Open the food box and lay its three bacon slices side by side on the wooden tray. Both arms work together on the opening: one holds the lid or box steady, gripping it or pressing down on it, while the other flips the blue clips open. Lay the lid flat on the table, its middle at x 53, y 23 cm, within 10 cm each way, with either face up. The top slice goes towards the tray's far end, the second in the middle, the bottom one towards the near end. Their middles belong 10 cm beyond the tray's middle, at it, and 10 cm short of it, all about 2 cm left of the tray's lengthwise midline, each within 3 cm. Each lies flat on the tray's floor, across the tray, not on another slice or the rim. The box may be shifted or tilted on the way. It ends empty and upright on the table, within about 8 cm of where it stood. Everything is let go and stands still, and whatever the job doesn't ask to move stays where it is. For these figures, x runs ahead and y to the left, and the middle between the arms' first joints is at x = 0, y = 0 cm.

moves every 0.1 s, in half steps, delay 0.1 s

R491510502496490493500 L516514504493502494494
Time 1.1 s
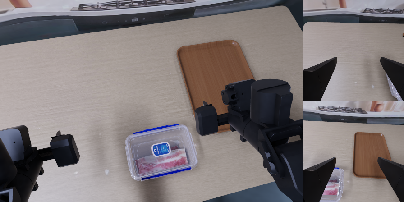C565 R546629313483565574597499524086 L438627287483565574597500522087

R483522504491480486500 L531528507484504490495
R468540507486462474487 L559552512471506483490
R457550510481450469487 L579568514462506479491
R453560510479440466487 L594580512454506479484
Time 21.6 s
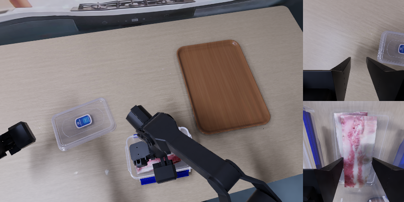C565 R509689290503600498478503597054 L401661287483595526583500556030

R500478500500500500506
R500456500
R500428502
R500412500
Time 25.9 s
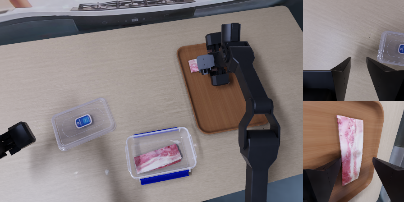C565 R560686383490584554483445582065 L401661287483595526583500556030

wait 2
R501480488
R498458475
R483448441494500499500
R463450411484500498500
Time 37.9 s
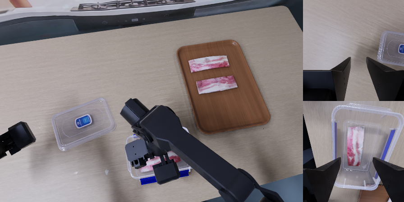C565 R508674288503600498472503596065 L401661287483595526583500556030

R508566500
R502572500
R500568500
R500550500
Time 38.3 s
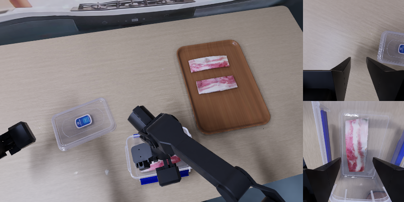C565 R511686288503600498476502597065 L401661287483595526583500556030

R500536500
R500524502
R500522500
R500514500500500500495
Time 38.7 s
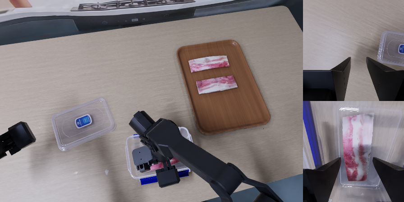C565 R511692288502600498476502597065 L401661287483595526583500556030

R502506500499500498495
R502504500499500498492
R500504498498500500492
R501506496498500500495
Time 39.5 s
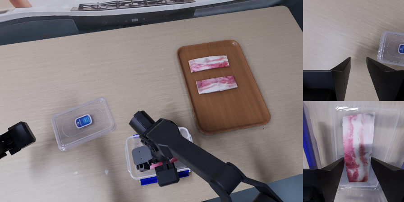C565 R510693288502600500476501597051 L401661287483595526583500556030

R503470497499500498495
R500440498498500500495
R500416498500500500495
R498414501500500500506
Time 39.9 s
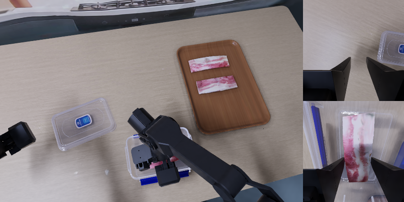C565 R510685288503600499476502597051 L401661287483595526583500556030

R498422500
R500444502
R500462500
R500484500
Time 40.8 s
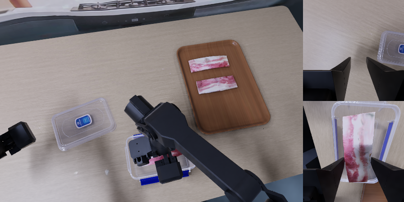C565 R511670289503600498476503597051 L401661287483595526583500556030

R566486552501502502500
R587490567500502500500
R606494582500504500500
R613498588500504500500
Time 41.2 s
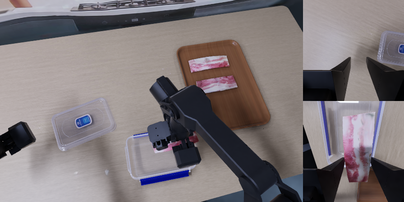C565 R524668299502600498478503597051 L401661287483595526583500556030

R618500591500504500500
R618500591500504500500
R613516588500504500500
R611532587500504500500
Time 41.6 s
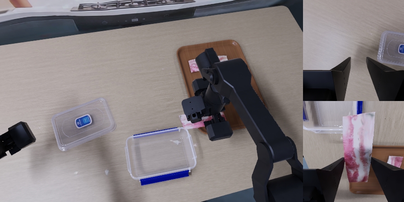C565 R548668317501600497481503598051 L401661287483595526583500556030

R596556574
R580568562500504500500
R554566541
R538554531
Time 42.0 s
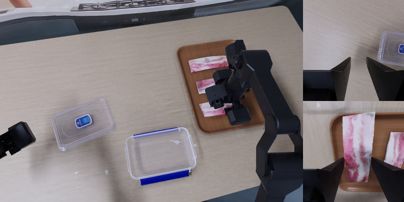C565 R566680330501600496483504599051 L401661287483595526583500556030

R524544520
R519536515
R512532509
R510530509
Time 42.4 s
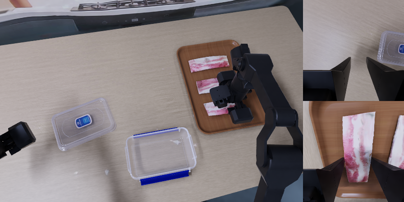C565 R571688334500600496484504599051 L401661287483595526583500556030

R505518503
R502506500
hold
hold
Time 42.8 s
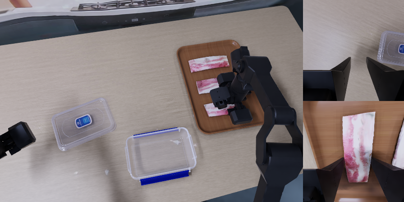C565 R571691334500600496484504599051 L401661287483595526583500556030

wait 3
R500500500500502500514
R500500500500502500513
R500500500500500500508
hold
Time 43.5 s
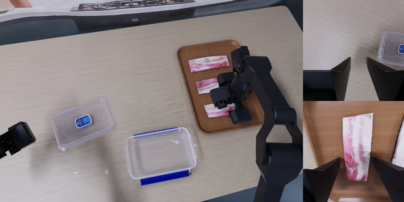C565 R571691334500600496484504599062 L401661287483595526583500556030

hold
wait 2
R500482498
R501462496
R499432477512502503508
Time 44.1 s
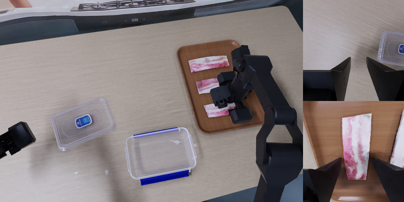C565 R571688334500600496484504599062 L401661287483595526583500556030

R497414460521500505508
R497416444531500507513
R495426433536500506509
R494442437534500506511
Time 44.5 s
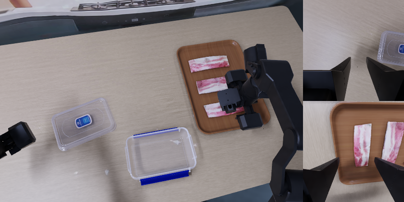C565 R571673326497599512484488598076 L401661287483595526583500556030

R496452448527500506500
R498468465518500504506
R498478475512500503500
R497490487
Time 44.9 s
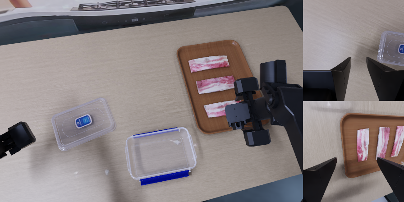C565 R570664316494596529486470594085 L401661287483595526583500556030

R499498496
hold
hold
hold
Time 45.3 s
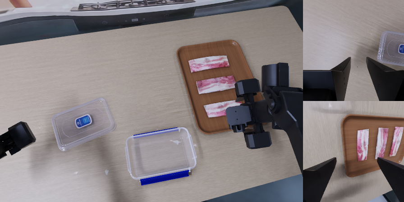C565 R570663316494595530485469594085 L401661287483595526583500556030

hold
hold
hold
hold
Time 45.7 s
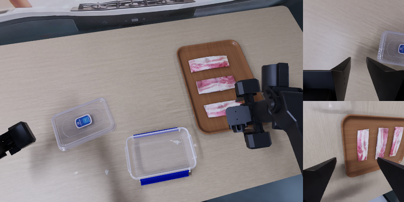C565 R570663316494595530485469594085 L401661287483595526583500556030

hold
hold
hold
hold
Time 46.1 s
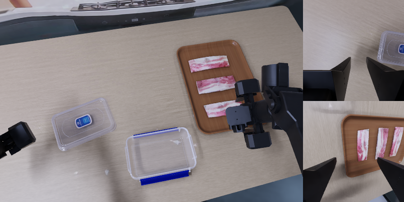C565 R570663316494595530485469594085 L401661287483595526583500556030

hold
hold
hold
hold
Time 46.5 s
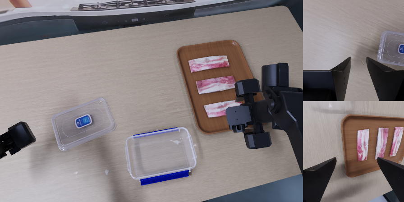C565 R570663316494595530486469594085 L401661287483595526583500556030

done
